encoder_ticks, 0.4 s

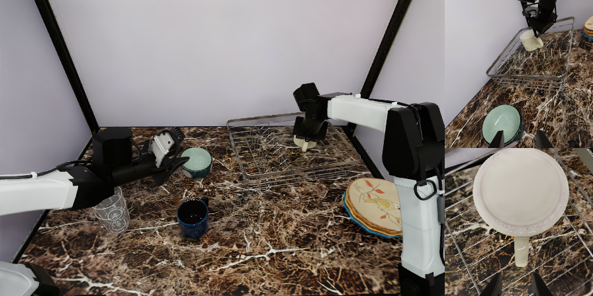R joints 19 124 104 -41 21 33, 522 -294 118, 53 -20 -83, -35 -94 1, 30. L joints -38 75 39 20 9 26, 308 119 227, 64 -72 -27, -76 -54 -37, 31. Camera -179 20 667, 76 -1 -65, -1 -100 0
2262,3460,3230,1576,2282,2419,30,1614,2898,2493,2277,2156,2338,31

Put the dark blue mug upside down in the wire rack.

2262,3436,3242,1538,2281,2422,30,1573,2897,2631,1901,2097,2298,32
